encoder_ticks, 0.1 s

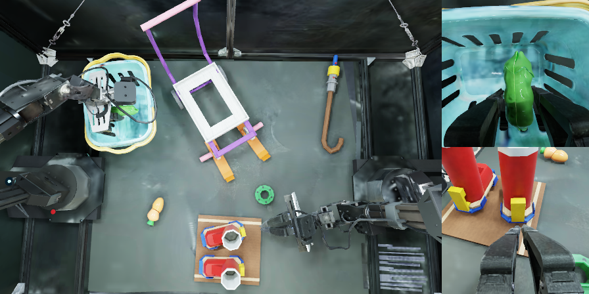R joints 16 12 67 3 -61 -1, -103 -103 69, -24 91 -34, 97 25 0, 0. L joints 59 -16 43 -14 54 58, 210 296 128, 3 -26 -97, -99 -13 1, 29. Camera 3 7 866, 15 2 -99, 1 -100 -1
2233,2189,2813,2083,1355,2032,0,2715,1868,2539,1889,2662,2704,29

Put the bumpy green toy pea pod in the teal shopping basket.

2233,2189,2813,2083,1355,2032,0,2726,1911,2583,1873,2574,2721,0
